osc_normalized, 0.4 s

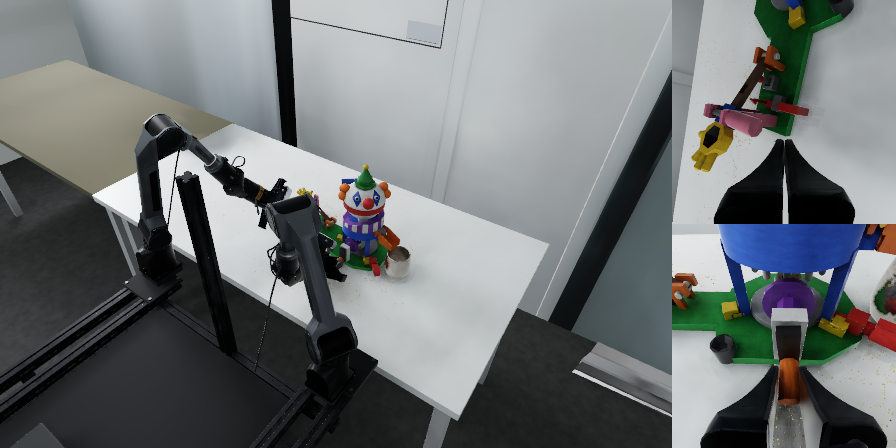R 314 -82 24, 86 -10 -50, -11 -99 0, 15. L 366 143 74, 61 -35 -71, -78 -13 -61, 0. Camera -458 -636 948, 63 45 -63, 59 -81 1

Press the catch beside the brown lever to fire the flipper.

[0.004, 0.041, 0.005, 0.000, 0.000, 0.000, 1.00, 0.000, 0.000, 0.000, 0.000, 0.000, 0.000, 1.00]
